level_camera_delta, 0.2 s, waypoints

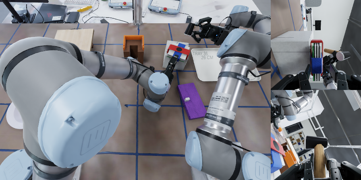R 293 493 658, -93 -35 -14, 26 -88 40, 25. L 206 585 516, 47 0 88, 0 -100 0, 47. Camera 725, -1 87 49, 100 1 0

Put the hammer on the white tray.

R503498502500500500475 L498497496500500500499
